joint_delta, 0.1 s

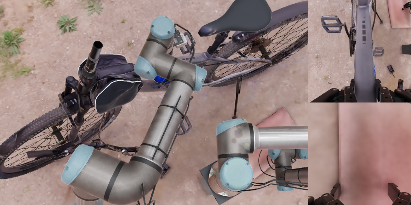R joints -28 -5 114 -193 -82 -35, -23 -636 14, 18 2 -98, 98 12 18, 88. L joints 38 -67 78 -100 -91 -136, 497 -198 669, -3 1 -100, -100 9 3, 39. Camera 50 76 2066, 23 -12 -97, -48 -88 0

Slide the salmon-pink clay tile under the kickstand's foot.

R541509507479505541500 L500500500500500500461
